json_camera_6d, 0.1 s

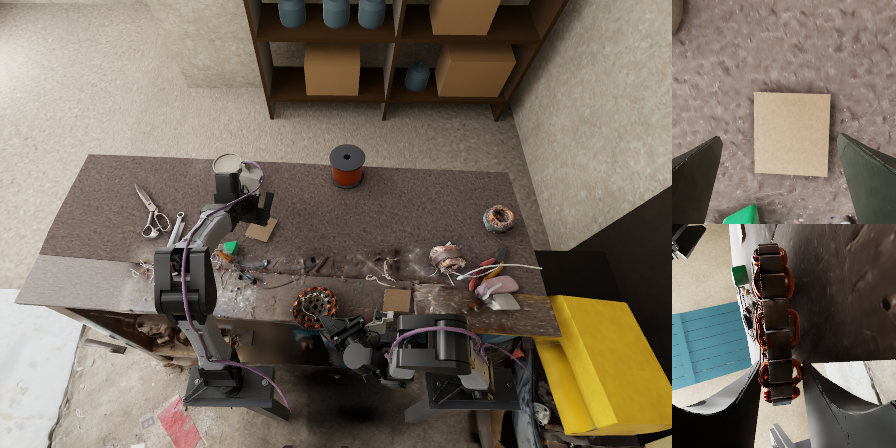R -26 270 971, -46 -57 68, 21 68 71, 30. L -253 -39 1094, 19 -21 96, 95 27 -13, 87. Camera 995, -2 -54 -84
{"right": {"position": [-0.026, 0.270, 0.971], "rotation": [0.860, -0.471, 0.196, 0.210, 0.677, 0.705], "gripper": 0.030}, "left": {"position": [-0.253, -0.039, 1.094], "rotation": [0.233, -0.939, -0.252, 0.953, 0.272, -0.131], "gripper": 0.087}}

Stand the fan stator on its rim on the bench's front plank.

{"right": {"position": [-0.023, 0.249, 0.952], "rotation": [0.818, -0.499, 0.287, 0.241, 0.750, 0.616], "gripper": 0.000}, "left": {"position": [-0.248, -0.023, 1.110], "rotation": [0.250, -0.943, -0.220, 0.943, 0.289, -0.166], "gripper": 0.087}}
